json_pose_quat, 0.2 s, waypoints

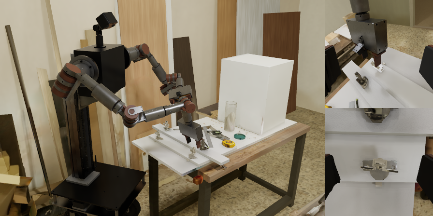R 579 -91 104, 16 27 -95, 86 -52 0, 72. L 456 52 273, 30 -88 -37, -93 -19 -31, 71. Camera 941 -1617 887, -32 88 -34, 94 34 0
{"right": {"position": [0.579, -0.091, 0.104], "rotation": [0.077, -0.860, -0.486, -0.138], "gripper": 0.072}, "left": {"position": [0.456, 0.052, 0.273], "rotation": [0.241, 0.583, -0.589, 0.504], "gripper": 0.071}}

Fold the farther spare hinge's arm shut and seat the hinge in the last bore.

{"done": true}
